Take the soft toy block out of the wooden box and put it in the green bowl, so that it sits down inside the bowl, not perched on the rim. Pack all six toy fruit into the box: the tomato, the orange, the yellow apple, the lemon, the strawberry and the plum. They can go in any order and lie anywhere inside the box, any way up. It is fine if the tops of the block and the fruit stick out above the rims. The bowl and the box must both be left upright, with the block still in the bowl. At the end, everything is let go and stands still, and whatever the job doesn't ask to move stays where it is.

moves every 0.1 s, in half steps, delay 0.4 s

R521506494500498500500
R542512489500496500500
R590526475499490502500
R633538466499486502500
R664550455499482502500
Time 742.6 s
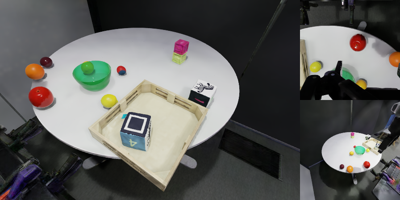C546 R390534347507600501418505557088e357438234

R678558452499480502500
R679562450499480504500
R678564452497478503500
R678566453497478503500
R679568456497478503500
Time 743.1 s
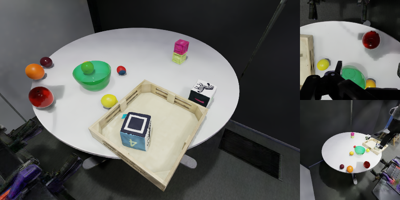C546 R408540342505600501415504552088e359436237

R682568459495478503500
R688568461495478503500
R690574462495478503500
R690578462493478502500
R687588463493478502500
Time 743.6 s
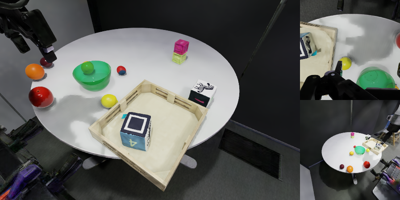C546 R440551332503600503410501543088e370432249

R682594465495480503500
R660600475497482503500
R642602479497484503500
R600596491497488503500
R568586499499492502500
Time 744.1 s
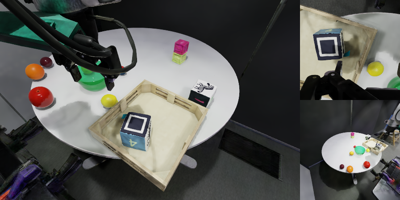C546 R471564322501600501405501532088e389432266

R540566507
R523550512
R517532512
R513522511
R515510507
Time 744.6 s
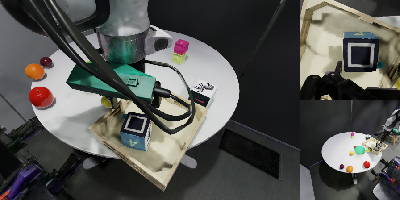C546 R490582317500600499403500525088e408440282

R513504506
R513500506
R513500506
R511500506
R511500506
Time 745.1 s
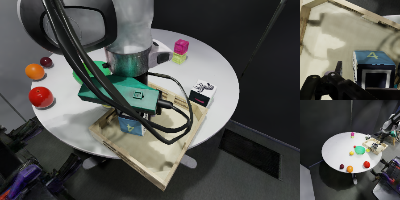C546 R491588318499600498403500525088e412443286

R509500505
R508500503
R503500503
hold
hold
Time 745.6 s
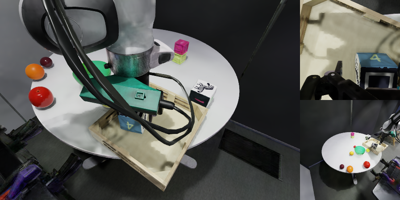C546 R492588318500600499403500524088e412443286

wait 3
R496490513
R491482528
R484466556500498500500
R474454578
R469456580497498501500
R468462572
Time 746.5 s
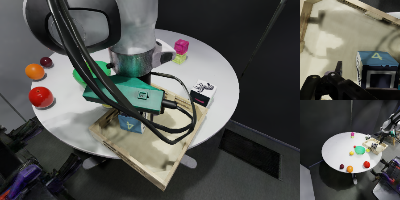C546 R493588320500600500403500523088e413444287

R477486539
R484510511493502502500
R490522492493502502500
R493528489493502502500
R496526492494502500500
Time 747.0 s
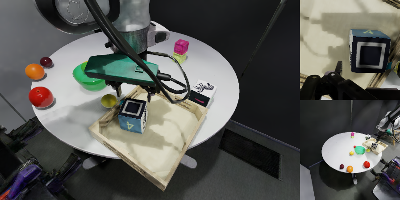C546 R490583334500600503402500521088e411443289

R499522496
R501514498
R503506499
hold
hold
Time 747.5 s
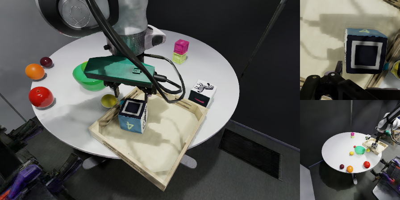C546 R488587334499600501402499520088e411444290

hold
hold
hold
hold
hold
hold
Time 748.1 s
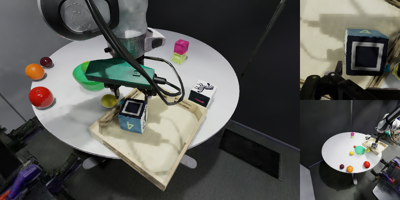C546 R489588334499600501402499520088e412445291

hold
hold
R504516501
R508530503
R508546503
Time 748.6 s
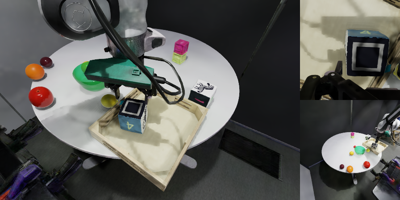C546 R489588334500600500402500521088e412445291

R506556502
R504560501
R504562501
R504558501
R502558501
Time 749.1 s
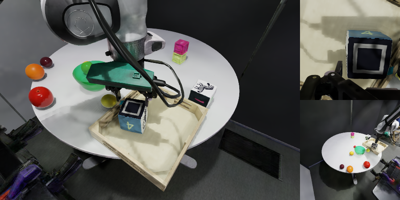C546 R489590334500600499402500521088e413446292

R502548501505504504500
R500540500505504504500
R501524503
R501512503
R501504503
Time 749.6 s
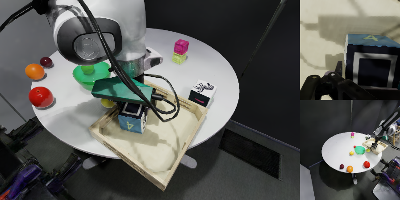C546 R489602334501600498402501521088e418452297

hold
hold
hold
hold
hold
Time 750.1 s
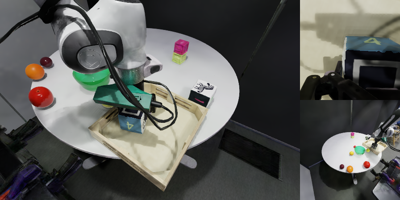C546 R489606334500600498402501522088e421455298

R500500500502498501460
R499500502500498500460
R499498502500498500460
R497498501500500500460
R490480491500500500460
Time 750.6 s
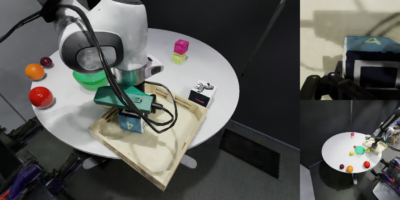C546 R489606334499600500403499522087e421455298

R484460484500500500460
R484420484500500500460
R484384484
R463360511
R437350536
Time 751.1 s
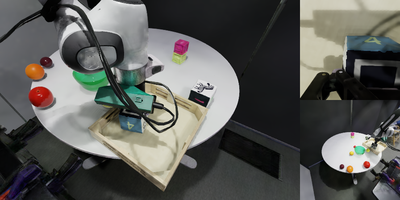C546 R489606334500600500402499522072e420454297

R405366570
R384386590494502500490
R372414601492502499490
R371434603492504499490
R370452600492504499490
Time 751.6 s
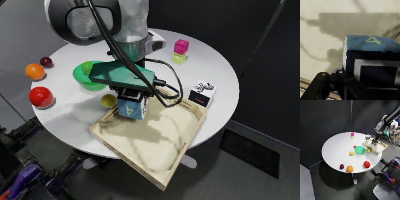C546 R488588340500600503402499521072e413446292

R374464600492504499490
R381476598492504497490
R387486600492504497490
R407504583492506497490
R427524568492506497490
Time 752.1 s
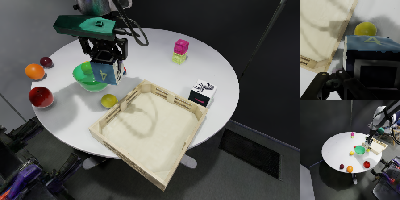C546 R465575364498600503402498520072e401440291

R462540538491506495490
R490548518491504495490
R509536505494504494490
R515522501494504494490
R515508501496504494490
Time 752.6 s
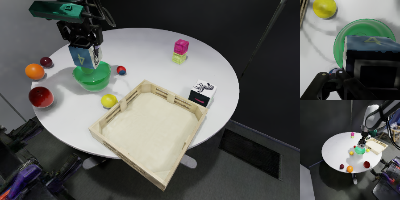C546 R443574382497600503402497520072e396441296

R513498500496504492490
R513496498496504492490
R511498497496504492490
R509498497497504495490
R505500497
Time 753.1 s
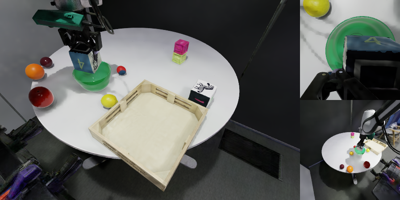C546 R442580384497600501402496520072e397444300

hold
hold
hold
hold
hold
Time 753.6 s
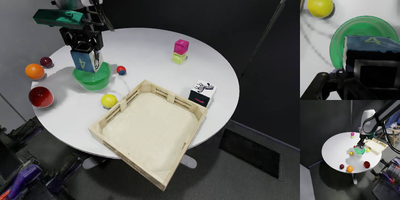C546 R443579384499600500402499522072e397444300

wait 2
R501522498
R501544498
R501570498
R501590498
R500594500
R500590500
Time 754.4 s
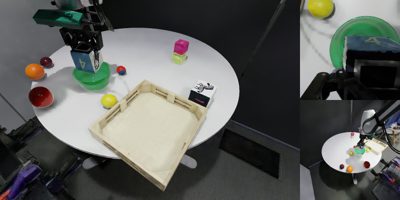C546 R443580384500600500402500522072e397444300

R499572504
R500554506
R499536510
R499524510
R497514509
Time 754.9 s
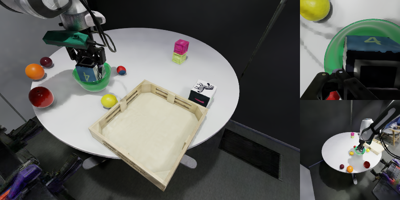C546 R443595382500600499402500522072e400450308

R497508508
R496504507
R496502507
R496502507
R496502507
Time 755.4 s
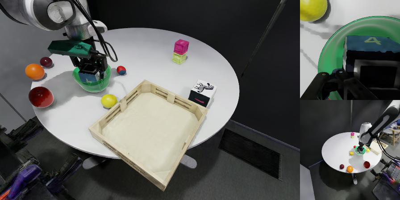C546 R444601383501600499402501522072e402454311

R496502505
R499502504
hold
hold
hold
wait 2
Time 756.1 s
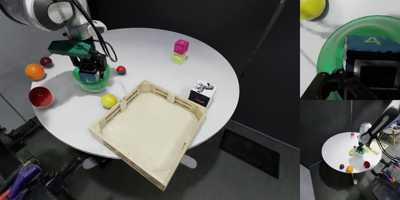C546 R443602383500600500402500521072e402454312

hold
hold
R500500500500498500517
R500500500500498500517
R495478490500500500517
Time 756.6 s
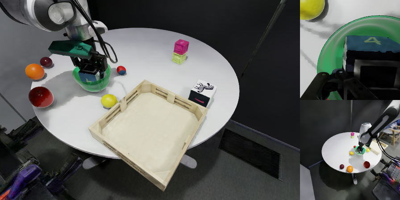C546 R443602383500600500403500523072e403454312

R490454480500500500511
R494406485
R500360487
R529344514497504501500
R560344541496508501500
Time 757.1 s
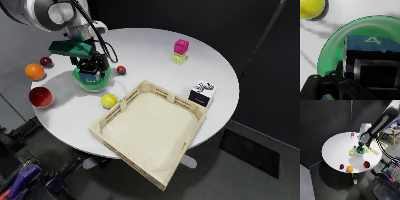C546 R443602384500600500402500522087e403453311

R597394576496510501500
R622446602494512500500
R618516600494512500500
R608568595493512502500
R571596566493510502500
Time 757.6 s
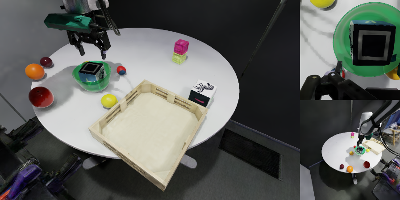C546 R449580390500600503403499523088e401448305

R544598540493506502500
R520576521494504500500
R511550512496504499500
R508526509
R504514506
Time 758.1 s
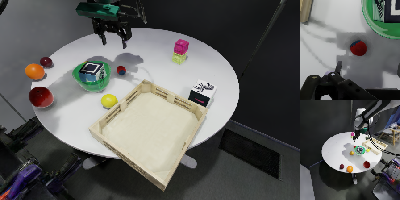C546 R466579404500600503404499528088e408458313

R503506505
R503502503
hold
hold
hold
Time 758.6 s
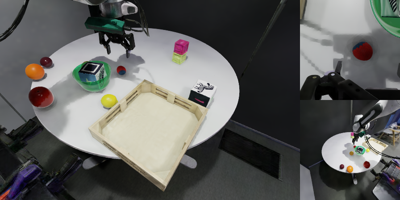C546 R468591406499600501404499528088e412467319

R503522505
R506544506
R506578506
R506604506
R504604506
R504594508
R503566509
R503540509
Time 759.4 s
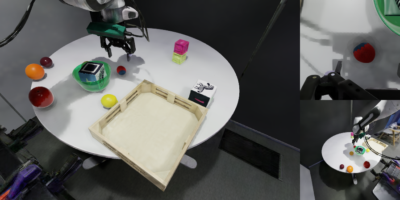C546 R468598407499600501404499529088e413471321

R503516509500502500460
R504502508500502500460
R503496505500502500460
R499496502498502499460
R498498499498502499460
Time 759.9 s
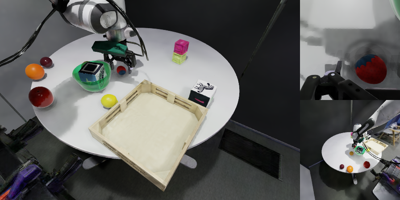C546 R469613407499600500404499529087e415480325

R499498497497502501460
R499498497497502501460
R499498496497502501460
R492476485498500499460
R485452474498500499460
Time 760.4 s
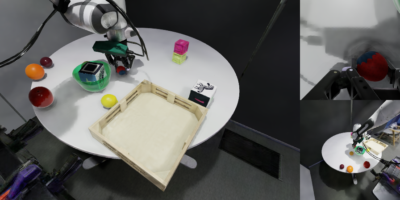C546 R469613408500600501404500529047e416481325

R489408469
R492366461
R517352436
R541354408
R575392369
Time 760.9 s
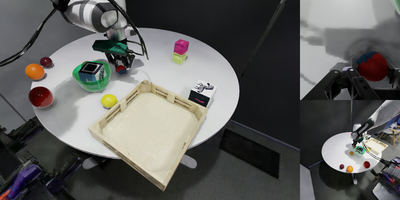C546 R469611408500600501405499530046e415479324

R594428344
R605468328496494501490
R603494328497494501490
R600514333498492499490
R595526340501492498490
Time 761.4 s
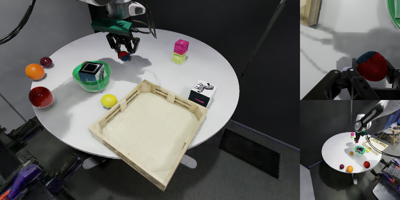C546 R478589400500600501406499533046e415466316

R593540347503492499490
R591550353503494499490
R581562375503494497490
R571572395503494497490
R545574433503494497490
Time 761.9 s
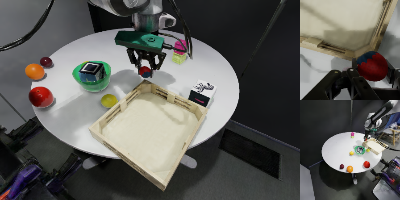C546 R501590369499600499406499533046e424463305

R530570461503494497490
R516556489505494497490
R509544503505494497490
R510530508505494497490
R510522508505494497490
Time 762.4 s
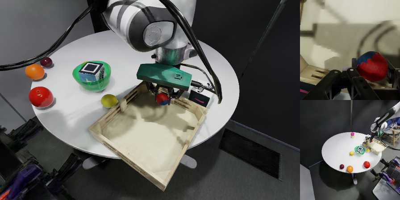C546 R515602347498600498406499533046e433467299

R509512505505494497490
R509506505505494497490
R509502505505496497490
R507500504505496497490
R507500504505496497490
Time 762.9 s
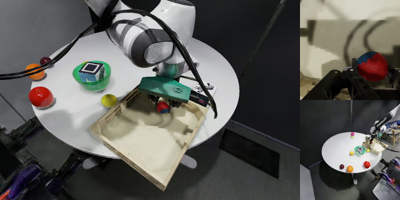C546 R515610345498600498405499532046e436471300

R506500502503496497490
R504500501
hold
hold
hold
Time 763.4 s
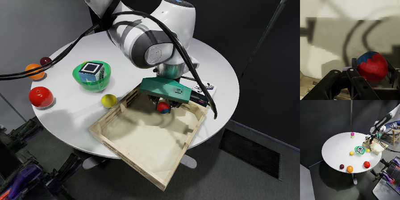C546 R516610346499600499405499532046e436472300

hold
hold
R497500497
R497500497
hold
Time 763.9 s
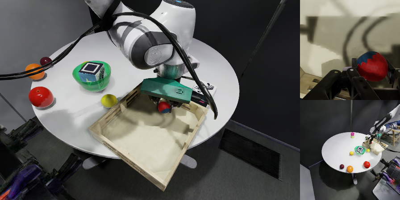C546 R516611346500600500405500530046e436472300

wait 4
R501496498500500500516
R500496500500500500516
R489474494500500500516
R480452489500500500510
R458408493500488500500
R438370496500476500500
R399356507499454502526
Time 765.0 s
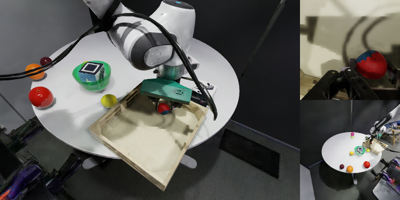C546 R516611346500600500405500530052e436472300

R363358514497436503526
R332382516495420503523
R317404513494412500514
R312434507494408500505
R315452504494406498500
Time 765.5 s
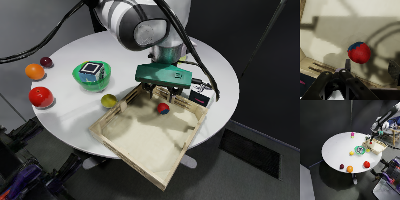C546 R510595348500600502402500518069e429461296

R340482500495414496500
R363506499497424495500
R413530494497448495500
R454546491497468495500
R488544492497484495500
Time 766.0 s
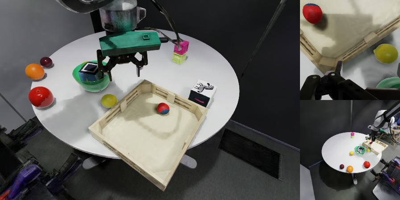C546 R478581355497600501407498464088e413445290

R505542497497490495500
R509534503499494496500
R513528504499496496500
R513518504
R513510504
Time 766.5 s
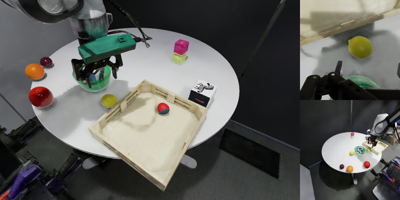C546 R462587354498600500419498441088e408442289

R513504506
R513502506
R510502508
R508502507
R506502508
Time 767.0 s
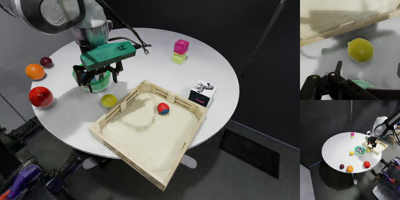C546 R462591353498600501420499440088e410444290

R504502508
R503502505
hold
hold
hold
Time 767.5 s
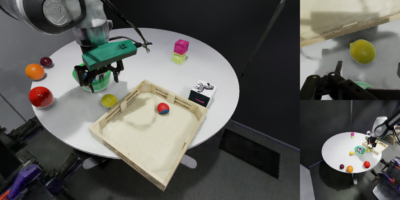C546 R463591354500600500421500439088e410444291

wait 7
R500520500
R503540503
R503576505
R505604510
R505608510
R507602511
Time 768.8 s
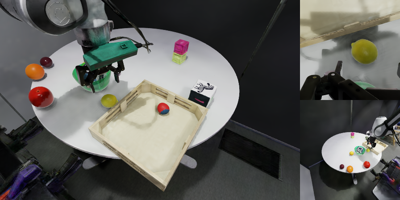C546 R464592354500600500421500439088e411445292

R509576511
R509552511
R509528511503500499460
R507512511503500499460
R507504511503500499460
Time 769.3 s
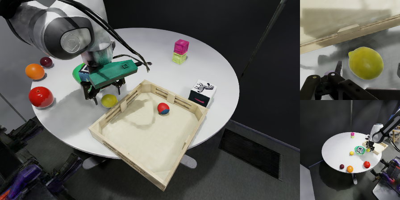C546 R463608354499600499421498439088e418452298

R506502508503500499460
R503502505503500499460
R501502504503500499460
R490482492503500499460
R480462483503500499460
